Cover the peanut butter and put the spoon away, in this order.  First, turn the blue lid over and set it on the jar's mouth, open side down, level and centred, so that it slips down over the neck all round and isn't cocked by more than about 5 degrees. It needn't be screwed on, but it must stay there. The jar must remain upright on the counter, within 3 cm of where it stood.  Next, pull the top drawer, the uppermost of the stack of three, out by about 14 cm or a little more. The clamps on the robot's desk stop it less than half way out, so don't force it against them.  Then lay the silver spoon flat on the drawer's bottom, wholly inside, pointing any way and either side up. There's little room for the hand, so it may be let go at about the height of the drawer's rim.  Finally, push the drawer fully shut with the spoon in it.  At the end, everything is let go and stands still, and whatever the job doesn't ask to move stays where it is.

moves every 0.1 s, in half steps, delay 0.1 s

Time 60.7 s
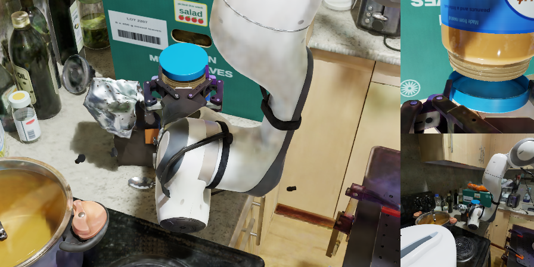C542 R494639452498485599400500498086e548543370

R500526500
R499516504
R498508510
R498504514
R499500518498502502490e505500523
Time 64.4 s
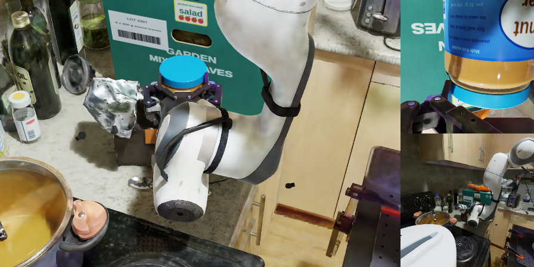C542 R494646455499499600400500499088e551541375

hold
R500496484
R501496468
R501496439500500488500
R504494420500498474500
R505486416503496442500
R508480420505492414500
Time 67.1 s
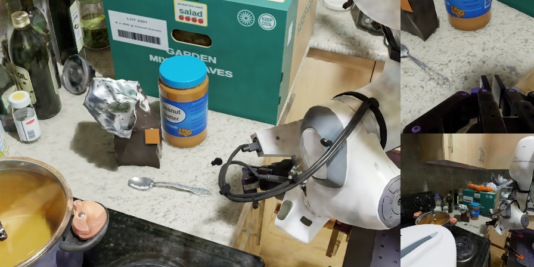C542 R525674411455559568586506551010e577521368

R532548515512436435492
R524554518510448449500
R509558518505466468500
R501568520503480480500
R495564521502492490500
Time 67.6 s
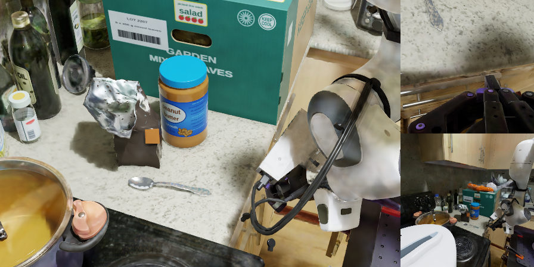C542 R533682410456572554557476578001e577521372

R490556525501498494500
R486540526
R482524526
R480514525
R480510523501502506500
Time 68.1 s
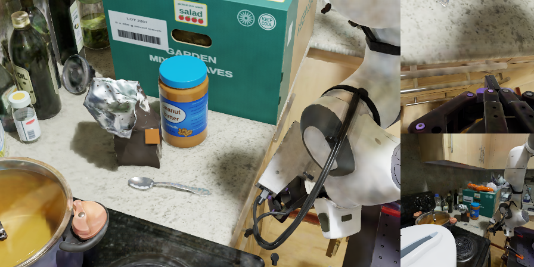C542 R535689410459575552552473581001e570525375

R480508523501502506500
R482508524501504506500
R484508524501504506500
R484508524501504506500
R484508524501506506500
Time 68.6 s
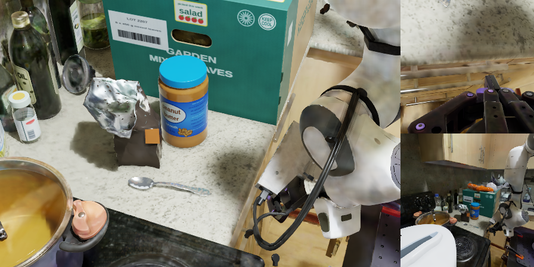C542 R535689410458575552551473581001e569526375

R484508524501506506500
R484508524501506506500
R484508524501506506500
R484508524501506506500
R484508524501506506500
R487508520503504505500
R490506515
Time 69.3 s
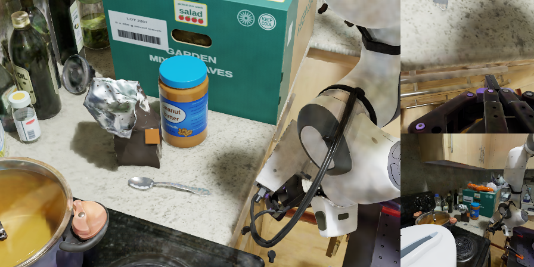C542 R534689412458574552553474580001e569526375

R495504507
R496502501
hold
R496498499
R496496499
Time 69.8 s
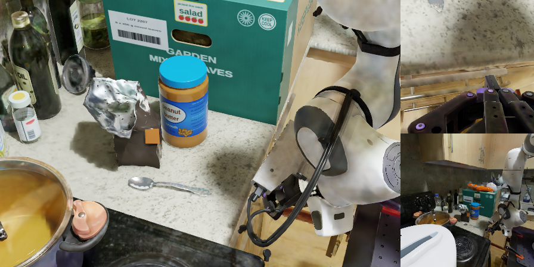C542 R533690413458574553554473580001e567527376

R496496499
R498498500
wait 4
R494506499501500504500
R490514498503500509500
R484534502504500515500
R478550501507500519500
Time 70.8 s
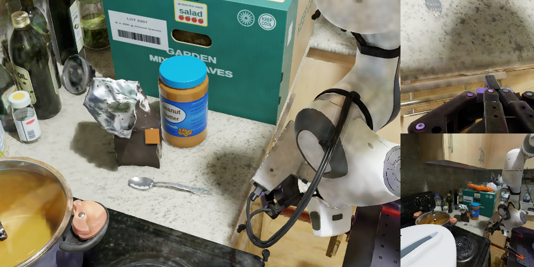C542 R531691415455571555556474579001e564530376

R476562500507498519500
R474566496505498517500
R475560494502498514500
R474550498502498512500
R475538502500498510500
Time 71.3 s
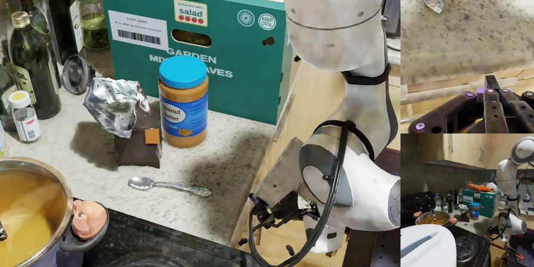C542 R529698416448563558558476578001e554539377

R479528503501500508500
R482520501e475528490
R484516502e478522484
R486514502501500504500
R487512504
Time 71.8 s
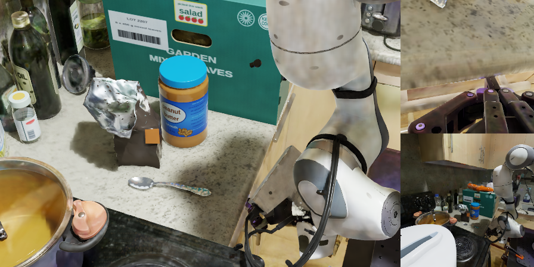C542 R525703418445560558559478578001e548545377

R491512507
R495510507502500502500
R497506508e488514486
R499504504e490510486
hold
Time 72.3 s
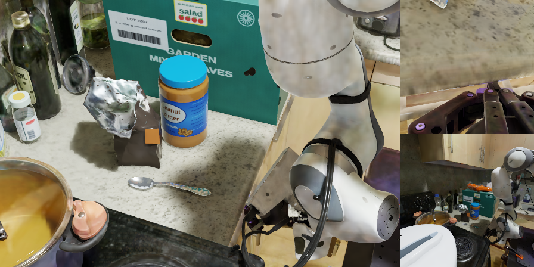C542 R524704419444558559559479578001e546548376

R499502496
hold
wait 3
R509506497497502493500
R517510495494502485500
R532510487488502472500
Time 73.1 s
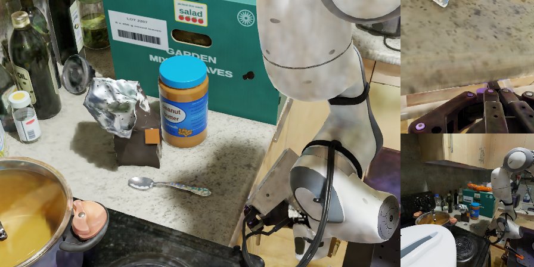C542 R524705419444559558559479578001e546548374

R547512481482502457500
R565510472478500446500
R580510466477500440500
R597508460477500440500
R608506456477502442500
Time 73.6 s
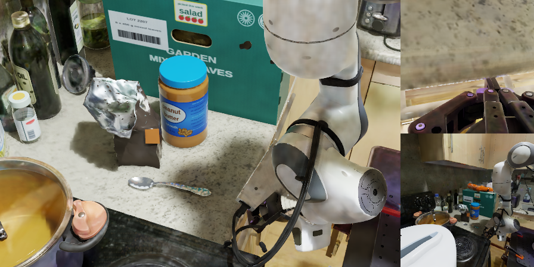C542 R528705417458574553554473580001e550542374

R617506453480502448500
R621504452483502455500
R623504450484500459500e520484515
R626502447484500459500e520484517
R626500445481502455500
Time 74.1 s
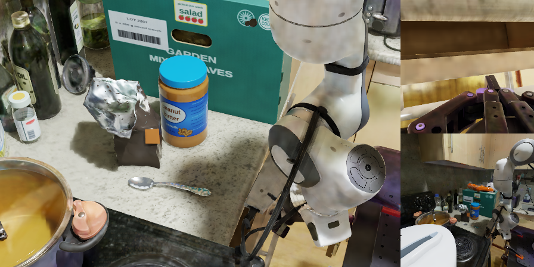C542 R542707412478586546547468583001e552539374

R628500445477502450500
R606500454480502458500
R585500461485500467500
R561500469489500478500
R544500475492500485500
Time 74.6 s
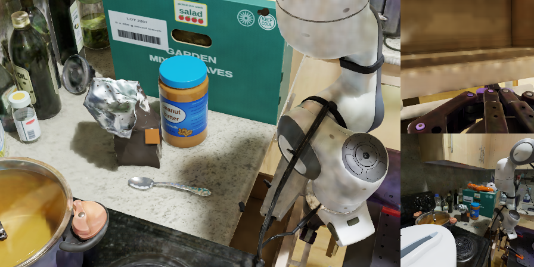C542 R557707406497592539541466585001e553539374

R536482479494500489500
R531464481493500491500
R527436480493506493500
R521412479492514497500
R510414475492538513500e604414498
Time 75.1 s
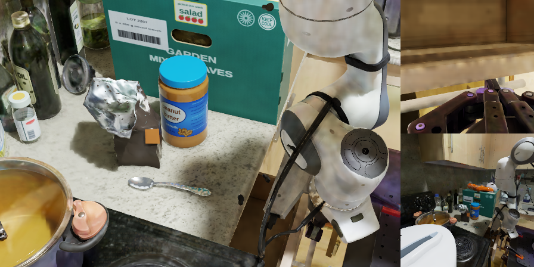C542 R560704407502592539541464584001e555537372

R492424470492556527500e611416515
R488436470493572535500
R492444476494582540500
R491448482496588542500
R490450486497588544500
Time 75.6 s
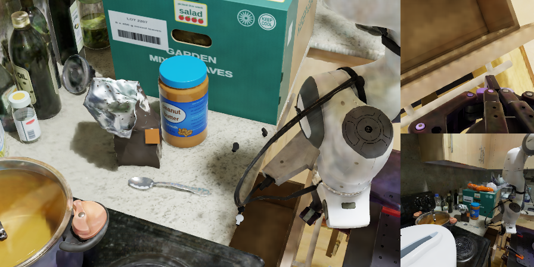C542 R560694405503593537575473561001e566527372

R481452489499590544500
R475452490501590543500
R454454495505592543500
R438454498506594541500
R423456502508594542514
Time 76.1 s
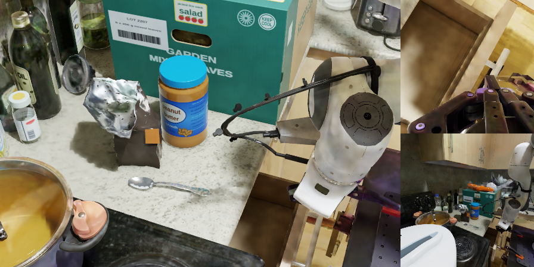C542 R556688405502593538600495506001e576522374

R416458505508594540500
R410458508510594540500
R404460507510594538493
R401462509508594538494
R399462509509594536500
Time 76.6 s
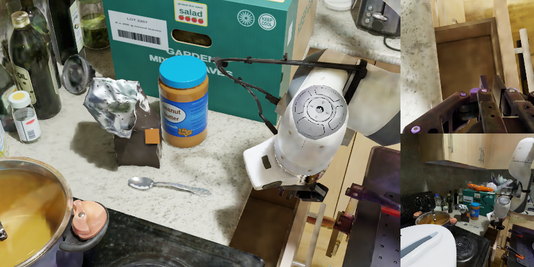C542 R542683407506591541582519446009e579520371

R391462513503594531507
R380464514498592528505
R366468518490590523510
R357474520485588520507
R351484521475576520510
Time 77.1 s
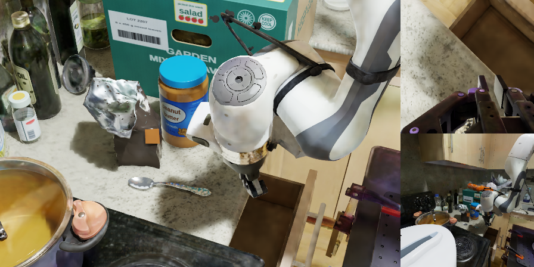C542 R522676409513593535529530409018e577521369

R348492525466566525506
R362500529459548528510
R376504531459536530506
R403504525466522525500
R422502518474512522500
